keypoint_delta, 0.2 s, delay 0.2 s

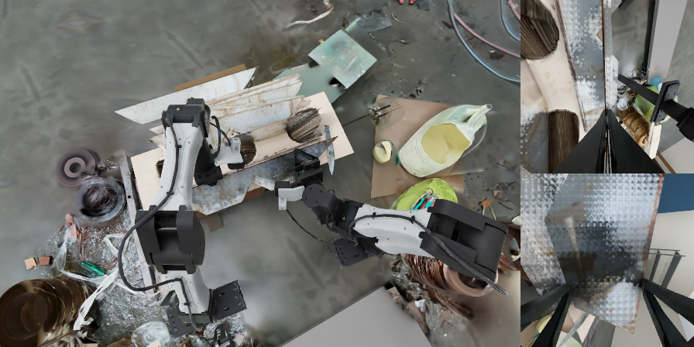R 108 818 250, -34 40 85, -13 -91 38, 95. L -130 782 191, 11 95 -31, 34 -33 -88, 4. Camera 892, 0 96 26, 100 0 0

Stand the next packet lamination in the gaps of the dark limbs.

R500484500515524476495529500 L500499499498502505500498497
